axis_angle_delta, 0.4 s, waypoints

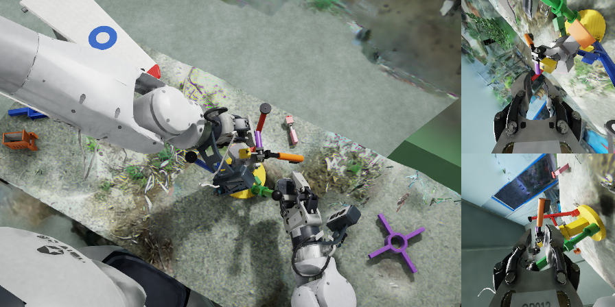R 458 -202 122, 79 60 -11, -38 34 -86, 24. L 471 -85 182, 46 -44 -77, -45 63 -63, 22. Camera 176 -213 956, 30 17 -94, 48 -88 0

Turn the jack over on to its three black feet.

right position: 0.0 0.0 0.0; rotation: 0.35 0.94 0.04 0.2; gripper: 2.4
left position: -0.3 0.3 0.6; rotation: -0.16 0.63 -0.76 0.8; gripper: 2.2
